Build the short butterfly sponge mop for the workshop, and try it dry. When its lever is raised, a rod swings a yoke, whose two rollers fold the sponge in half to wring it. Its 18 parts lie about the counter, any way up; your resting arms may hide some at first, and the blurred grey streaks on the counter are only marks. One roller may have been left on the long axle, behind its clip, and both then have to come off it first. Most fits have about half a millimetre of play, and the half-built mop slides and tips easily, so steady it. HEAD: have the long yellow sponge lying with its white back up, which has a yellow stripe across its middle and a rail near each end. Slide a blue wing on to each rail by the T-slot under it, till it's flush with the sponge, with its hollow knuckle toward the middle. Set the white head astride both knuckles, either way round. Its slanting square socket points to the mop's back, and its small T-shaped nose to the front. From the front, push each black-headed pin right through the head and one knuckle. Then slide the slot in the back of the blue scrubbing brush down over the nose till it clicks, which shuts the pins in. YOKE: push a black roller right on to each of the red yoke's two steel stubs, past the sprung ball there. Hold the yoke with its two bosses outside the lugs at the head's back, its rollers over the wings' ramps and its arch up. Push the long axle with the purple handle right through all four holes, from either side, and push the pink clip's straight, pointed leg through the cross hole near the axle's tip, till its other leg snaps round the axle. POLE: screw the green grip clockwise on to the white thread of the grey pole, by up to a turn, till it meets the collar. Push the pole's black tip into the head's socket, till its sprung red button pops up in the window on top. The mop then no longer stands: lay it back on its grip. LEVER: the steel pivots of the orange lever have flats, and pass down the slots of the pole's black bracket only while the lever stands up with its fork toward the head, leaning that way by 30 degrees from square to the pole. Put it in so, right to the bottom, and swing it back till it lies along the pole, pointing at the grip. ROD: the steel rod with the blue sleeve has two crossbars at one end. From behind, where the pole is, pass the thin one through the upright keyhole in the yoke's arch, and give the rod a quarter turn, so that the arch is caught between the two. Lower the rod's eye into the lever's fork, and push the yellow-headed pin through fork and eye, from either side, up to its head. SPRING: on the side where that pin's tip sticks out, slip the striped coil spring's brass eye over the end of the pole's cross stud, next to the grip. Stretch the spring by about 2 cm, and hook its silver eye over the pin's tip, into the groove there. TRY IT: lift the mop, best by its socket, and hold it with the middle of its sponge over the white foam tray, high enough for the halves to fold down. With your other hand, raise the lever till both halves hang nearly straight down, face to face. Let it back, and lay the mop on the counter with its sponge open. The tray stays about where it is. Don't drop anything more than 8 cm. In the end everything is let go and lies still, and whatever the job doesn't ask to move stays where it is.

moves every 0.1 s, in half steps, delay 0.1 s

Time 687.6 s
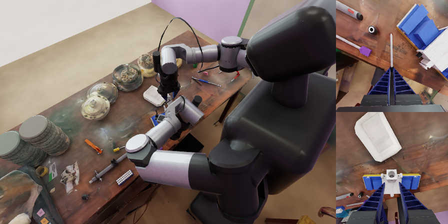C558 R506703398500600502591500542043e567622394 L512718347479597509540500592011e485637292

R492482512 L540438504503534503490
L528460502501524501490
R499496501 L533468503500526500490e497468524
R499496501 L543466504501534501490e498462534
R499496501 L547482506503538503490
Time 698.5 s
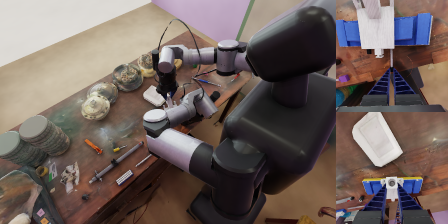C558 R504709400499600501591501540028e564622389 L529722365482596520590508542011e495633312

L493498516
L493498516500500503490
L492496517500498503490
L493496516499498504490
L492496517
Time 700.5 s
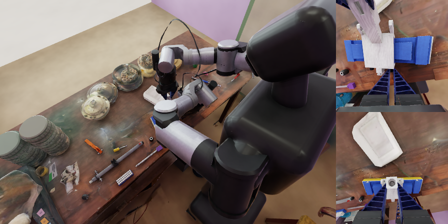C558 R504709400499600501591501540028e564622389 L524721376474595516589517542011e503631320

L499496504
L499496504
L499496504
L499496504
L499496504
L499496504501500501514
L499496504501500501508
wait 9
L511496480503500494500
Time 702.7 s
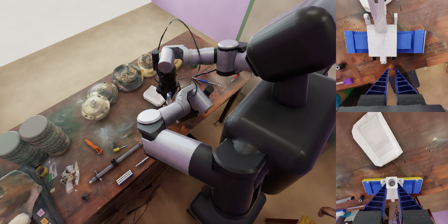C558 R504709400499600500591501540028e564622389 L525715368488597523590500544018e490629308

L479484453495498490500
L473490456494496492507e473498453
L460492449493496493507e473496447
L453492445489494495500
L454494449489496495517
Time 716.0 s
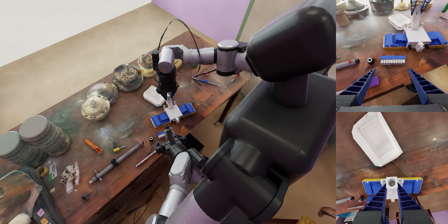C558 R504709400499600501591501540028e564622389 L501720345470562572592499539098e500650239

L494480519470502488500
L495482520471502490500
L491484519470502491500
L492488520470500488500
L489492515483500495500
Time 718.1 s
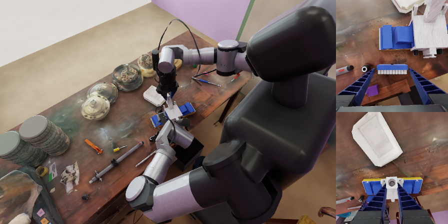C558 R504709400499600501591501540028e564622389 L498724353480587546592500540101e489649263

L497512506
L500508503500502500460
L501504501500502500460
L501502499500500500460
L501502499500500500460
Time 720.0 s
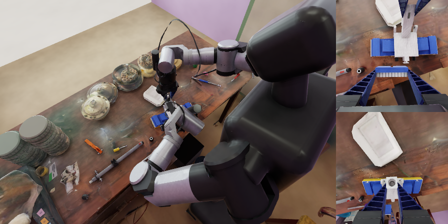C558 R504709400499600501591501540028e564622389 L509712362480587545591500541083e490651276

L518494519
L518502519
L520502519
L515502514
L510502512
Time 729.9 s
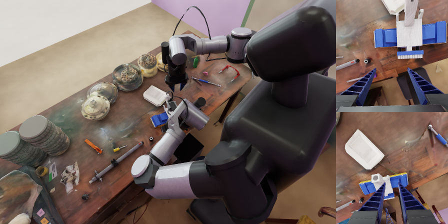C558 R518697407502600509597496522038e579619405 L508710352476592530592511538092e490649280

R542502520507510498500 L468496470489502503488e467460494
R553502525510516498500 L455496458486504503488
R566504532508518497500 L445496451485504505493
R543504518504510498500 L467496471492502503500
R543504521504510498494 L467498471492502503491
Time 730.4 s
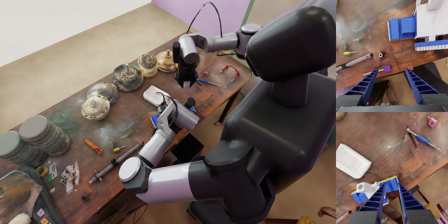C558 R531698414505599515599494509038e590618411 L496708343474594520592519534081e482641276

R555504527507514498494 L456500459486504503491e473456485
R565506533510516498500 L445500454485502505495e471450484
R542506517504510498500 L462500470489502503500
R543508518504510498500 L464502469489502503491
R555508527507514498500e541486511 L453504459486504503491
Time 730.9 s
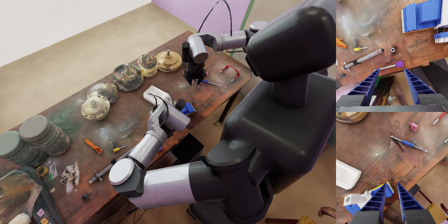C558 R543699420508598520600492497033e600618414 L486708334471595511592525529070e478633272

R565510533508516497500e547484511 L443504452485502505495
R542506517504508498500 L464502469492500503500e488472486
R542508517504508498494 L464504469490500502492e488470489
R555510527507514498494 L452504458486504503492
R565512533508516497500 L443506452485502505500
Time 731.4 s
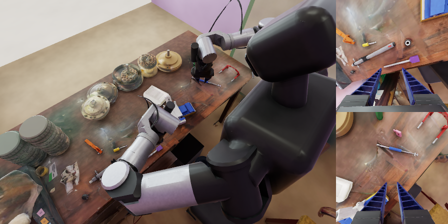C558 R556701426512596524598492484029e610615416 L474708325468595502592530524059e475627267

R540510518504510498500 L465506467490500502500
R542510517504510498500 L464506469490500502492
R555512527507512498500 L453506459487502502492
R566514532507514498500 L443506450486502503495
R543510518504510498500 L465506467490502502500
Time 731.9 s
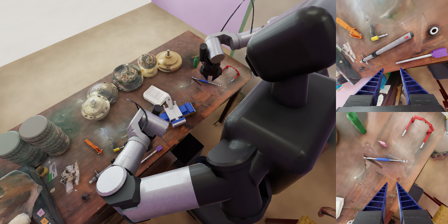C558 R570703433516595528596492472027e620614417 L461709315465594493592535519049e474623263

R542510520504510498495 L465508467489500503494
R552514527507514498495 L455510458486502503494
R566516532508516497500 L442510451486502503500
R542512517504510498500 L462506467490500502500
R543512518504510498500 L464508466489500503500
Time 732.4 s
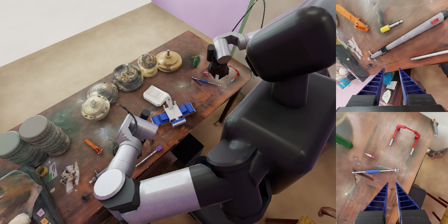C558 R583706440521593531592492461023e628612416 L449710306462591484591540513043e474621261

R553516528506514500500 L453510459486502503500
R566518532508516497500e535506492 L446512452485502505500
R543512521506510497500e522508494 L462508467490502502500
R543512518504512498500 L464508466490502502500
R552514529507516498500 L452510458486502503500
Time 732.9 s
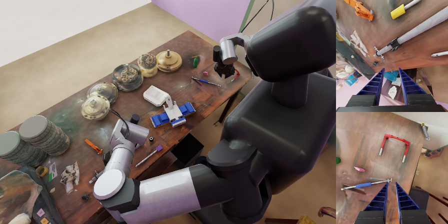C558 R594710446525591533587494451023e634613415 L438712297459588476590543507043e474620260

R565518533508518497500 L445512451485500505500
R542514520504510498500 L465510470490500505500
R545514520504512498500 L466510469489502503500
R553518528507516498500 L455514460484504502500
R563520532508518497500 L448514454485502505500
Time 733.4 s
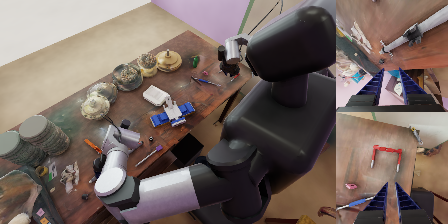C558 R607713453530589535580496440023e638612414 L426715288456584467588547500043e474622261

R543514521507512498500 L465510467489500503500
R536512517506510497500 L474510473490500502500
R533512517504510498500 L474510475490502502500
R530514515504510498500 L475510474490502502500
R524510512504508498500 L481508479493500502500
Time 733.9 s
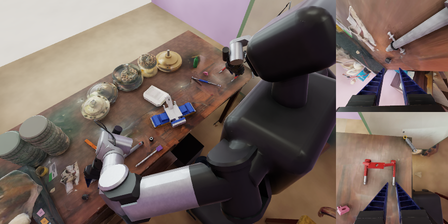C558 R617717458536586536573499431023e640613413 L417717280453579460587549494043e474624264

R520510508 L485506483494500503500
R516508507501504499500 L487506488e504516501
R516506507501506499500 L491506489496502499500
R511506505 L494506489496500499500
R511506505503504500500e507512496 L493506490
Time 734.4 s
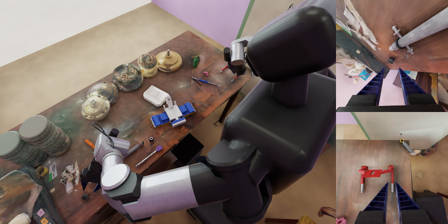C558 R621718461538585536569500428023e640614412 L413718277451576458586550491043e475627265

R510506504e507512496 L493506490496500502500
R510506501 L494504489
R506504503 L500504494
L501502496
L503504497
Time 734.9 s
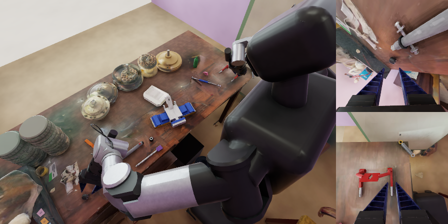C558 R623720461539585536568500427023e641616412 L411718276451575456586550490043e475628266

L501504499
hold
L503502497
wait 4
R506512508
R512522514
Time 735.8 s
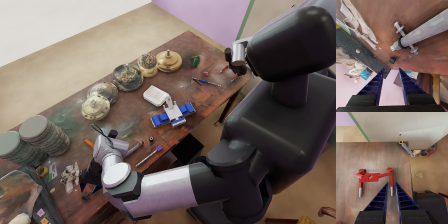C558 R623720462538585537568501427023e641616412 L411718276451575456586550490043e476628266

R515522514
R510512507
R509510505
R509512505
R509512505
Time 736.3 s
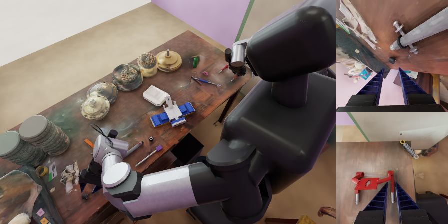C558 R626724464538585537568501427023e640619411 L411719275451575456586550490043e476628266

R507512504
R506510503
R506510503
R506510505
R506506503500500500478
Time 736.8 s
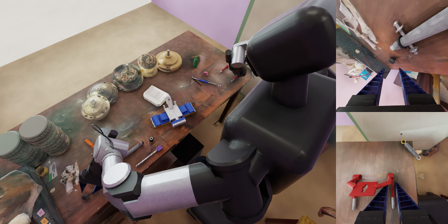C558 R627727466538585537568501427023e640621411 L411719275451575456586550490043e476628266

R503502500500500500478
R501500499500500500491
R501500499500500500494
R501500499500500500494
R501500499500500500494
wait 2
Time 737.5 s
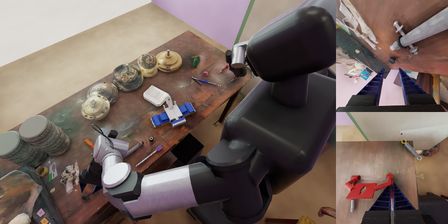C558 R627728466538585537568501427008e640621411 L411719275451575456586550490043e475628266

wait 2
R501486501 L499500499504502493500
R501476501 L496498499508504488500
R500474503 L493494499510504490500
R496478502 L497498503508504491500
R494482503 L497500503507502493500
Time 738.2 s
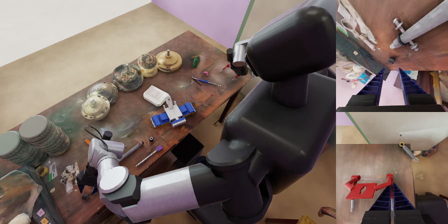C558 R628724465538585536568500427008e641618411 L411718274455580461589544490043e475625263

R494490503 L494498500511504485500
R494494503 L490494496516506480500
R497496503 L487490493512504487500
R497496503 L490496496512504487500
R497496503 L493502499518508478500
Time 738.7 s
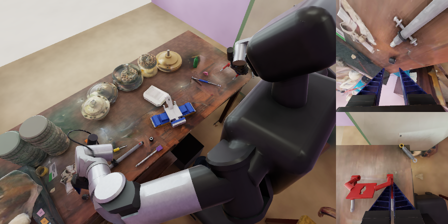C558 R628723465538585536568500427008e642617411 L410718274466589471594532489043e474622258

R497498503 L487496493511502488500
R497498503 L490496496
R497498503 L499500504
R497498503 L499498504
R497498503 L499498504
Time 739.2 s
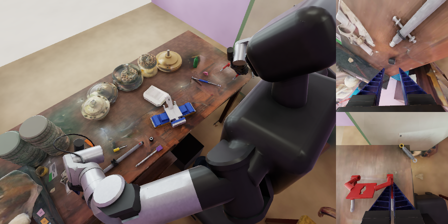C558 R628722465538585536568500427008e642617411 L409718273472593477596526488043e474621257

R497498503 L499498504
R496498502 L497498503
L497498503
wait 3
L499500501509486503500
L499500501516472507500
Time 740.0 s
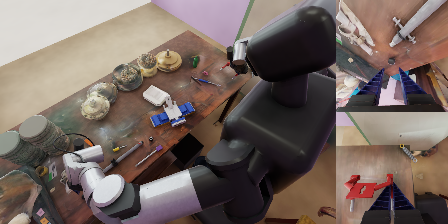C558 R628722466538585537568501427008e642617411 L409718274472594478596526491043e474621257

L500500497517466508500
L503502500517468508500
L503502500519468506500
L504502498517468505500
L501500499517468505500
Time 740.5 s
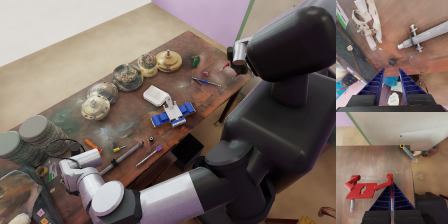C558 R628722466538585537568501427008e642617411 L409718274471595484592532524043e475620253

L503502500517468505500
L501502499517466505500
L503502500517466505500
L503502500516466504500
L504502498517468502500
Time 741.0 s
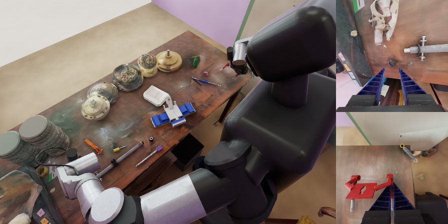C558 R628722466538585537568501427008e642617411 L409718274470595490577530557043e476619250

L501500499519468504500
L501500496516466504500
L504502501517466502500
L503502500517466502500
L503502497516466501500
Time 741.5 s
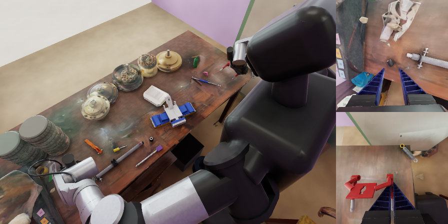C558 R627722466538585537568501427008e642617411 L409718273470595496553521582043e477619246

L503502500516466501500
L501500499516466501500e508508486
L501500499516466501500e509508484
L503502500516466501500
L504504501516468501500
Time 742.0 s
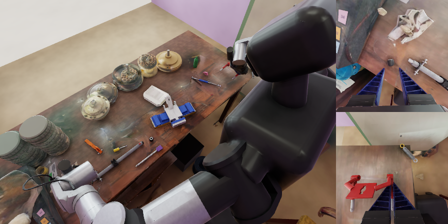C558 R627722466538585537568501427008e642617411 L409718273469595500523508597043e478619243

L504502498516466501500
L504500498516466501500
L503500500516466501500
L503502500514466500500
L503502500516466498500
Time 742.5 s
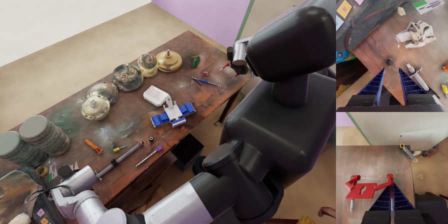C558 R627722466538585537568501427008e642617411 L410718273467594503491494599043e479619240

L501500499517466499500
L501500496516466501500
L503502500514466500500
L503502500516466498500
L503500500516466498500
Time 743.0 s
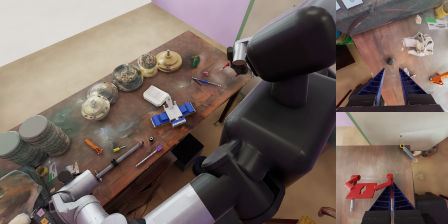C558 R627722466538585537568501427008e642617411 L410718273466594506459480589043e480619238

L503502497514466500500
L503502500514466500500e509510487
L504502498516466498500e509510487
L504502501517466497500
L503502500516466498500
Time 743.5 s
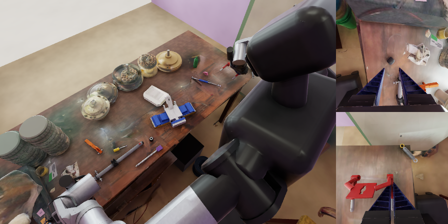C558 R627722466538585537568501427008e642617411 L410719272465593508433469567043e482620235

L503500500514466500500
L503500500513466498500
L503500500516466498500
L503502500516468498500
L503502497514466497500
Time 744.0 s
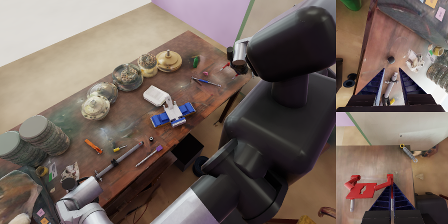C558 R627722466538585537568501427008e642617411 L411719272464593509415463537043e484620233

L500500500516466498500
L503502500514466500500
L504504498514466500500
L504502501516468498500
L503502500516468498500
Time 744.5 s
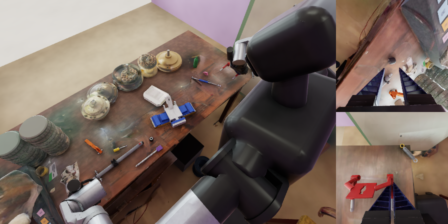C558 R627722466538585537568501427008e642617411 L411719272462592510408461502043e485620231

L501502501516466498500e512516490
L504502501516466498500e514518491
L504502501516466498500
L504502501516466498500
L504502501516466498500
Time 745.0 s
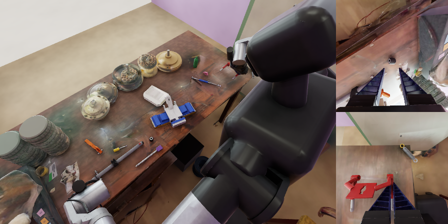C558 R627722466538585537568501427008e642617411 L410719272459591510413465466043e488623229

L503502500516466498500
L503504500516466498500
L504504501516468498500
L504502501514468500500
L503502500514466500500
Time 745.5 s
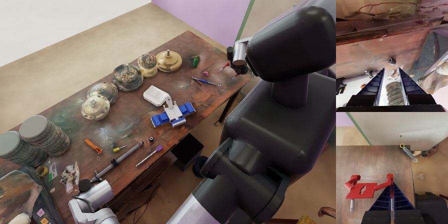C558 R627722466538585537568501427008e642617411 L411719272457590510429473435043e490626227

L504502501517466499500
L504502501517466499500e520532497
L503502500516466498500e520534499
L501502501517466499500
L501500501516466501500
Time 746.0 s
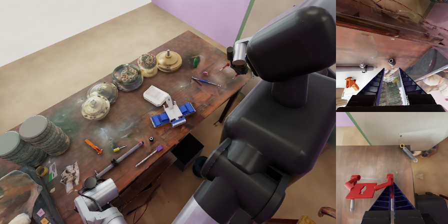C558 R627722466538585537568501427008e642617411 L411719271454589508454484413043e494633227

L504502501516466501500
L501502501516466501500
L503502500516466501500
L501500501517466502500
L503500503510482501500e519530509
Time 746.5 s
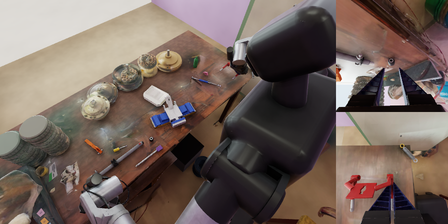C558 R627722466538585537568501427008e642617411 L411719271451587505485498401043e497639228

L503502503e511520505
hold
hold
hold
L494514500500504500500
L487524502500508500500
